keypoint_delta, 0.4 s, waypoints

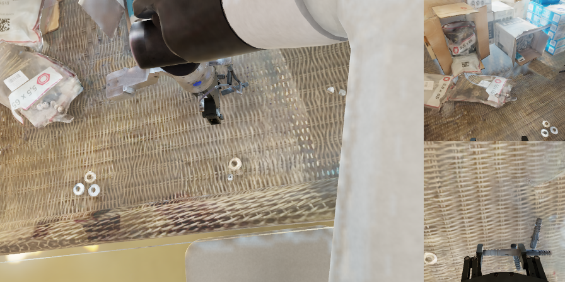R -191 678 271, -6 100 7, -3 -8 100, 53. L -660 489 97, 26 58 77, 95 0 -32, 69. Camera 711, -27 92 27, 96 28 0

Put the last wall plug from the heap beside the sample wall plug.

R529494577519502521511495510
